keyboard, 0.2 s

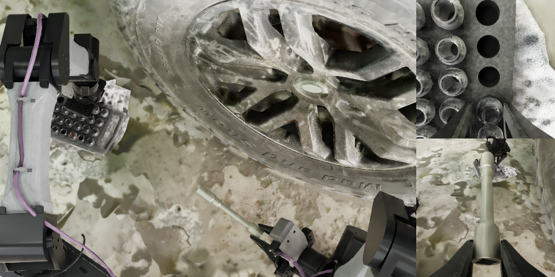R 101 917 151, -76 33 56, 59 -1 81, 21. L -314 1097 509, -24 97 8, 34 0 94, 25. Camera 1138, 0 93 36, 100 0 0

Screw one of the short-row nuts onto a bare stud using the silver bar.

R> x21 L> f2 x1
